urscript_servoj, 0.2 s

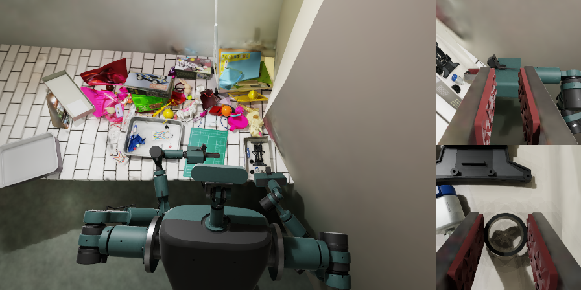R joints 140 -88 47 102 -17 -76 -142, 375 -256 27, 57 6 -82, 10 -99 0, 22. L joints -142 -131 84 -104 -43 100 24, 394 14 216, 8 -99 -12, -57 -14 81, 12. Camera 46 1 1324, 34 1 -94, 6 -100 1
servoj([2.4436, -1.5322, 0.8139, 1.7889, -0.2916, -1.3317, -2.4709]) # right
rq_move(191) # right
servoj([-2.4805, -2.2918, 1.4624, -1.8081, -0.7443, 1.7520, 0.4181]) # left
rq_move(220) # left

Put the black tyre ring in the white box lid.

servoj([2.4399, -1.5333, 0.8148, 1.7813, -0.2941, -1.3257, -2.4657]) # right
rq_move(255) # right
rq_move(222) # left
